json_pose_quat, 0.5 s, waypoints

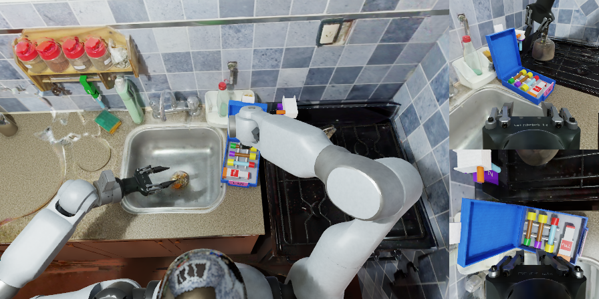R 511 -103 204, 34 2 -94, -94 1 -34, 21. L 388 152 196, 41 -77 -50, -88 -47 0, 52. Camera 21 -42 1143, 43 1 -90, -3 -100 -2
{"right": {"position": [0.511, -0.103, 0.204], "rotation": [0.129, -0.695, 0.698, -0.116], "gripper": 0.021}, "left": {"position": [0.388, 0.152, 0.196], "rotation": [0.258, 0.742, -0.446, 0.428], "gripper": 0.052}}

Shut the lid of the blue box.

{"right": {"position": [0.635, -0.126, 0.272], "rotation": [0.202, -0.706, 0.652, -0.186], "gripper": 0.022}}
